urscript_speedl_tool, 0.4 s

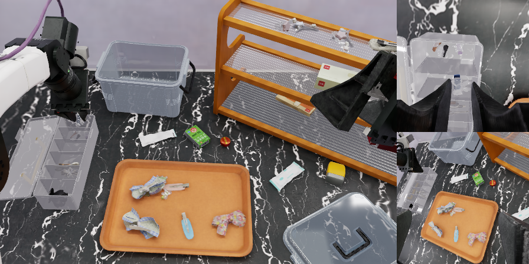R 204 373 376, -42 21 88, 82 49 28, 92. L -274 636 596, -3 89 45, 100 1 4, 20. Camera 734, 0 76 65, 100 0 0

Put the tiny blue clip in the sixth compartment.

speedl(in_tool([0.000, 0.000, 0.000, 0.00, 0.00, 0.00]), a=5) # right
rq_move(0) # right
speedl(in_tool([0.004, -0.027, 0.024, -0.01, 0.03, 0.03]), a=5) # left
rq_move(216) # left
